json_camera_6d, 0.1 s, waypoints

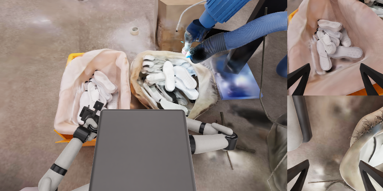R 184 211 1230, 2 54 84, 3 -84 54, 89. L -275 94 999, -2 -34 94, 87 45 18, 89. Camera 1426, 1 -54 -84
{"right": {"position": [0.184, 0.211, 1.230], "rotation": [-0.999, -0.013, 0.031, 0.028, -0.844, 0.536], "gripper": 0.089}, "left": {"position": [-0.275, 0.094, 0.999], "rotation": [0.485, -0.827, -0.284, 0.874, 0.450, 0.185], "gripper": 0.089}}

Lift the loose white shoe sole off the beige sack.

{"right": {"position": [0.203, 0.187, 1.245], "rotation": [-0.999, -0.013, 0.031, 0.028, -0.844, 0.536], "gripper": 0.089}, "left": {"position": [-0.275, 0.094, 0.999], "rotation": [0.485, -0.827, -0.284, 0.874, 0.450, 0.185], "gripper": 0.089}}
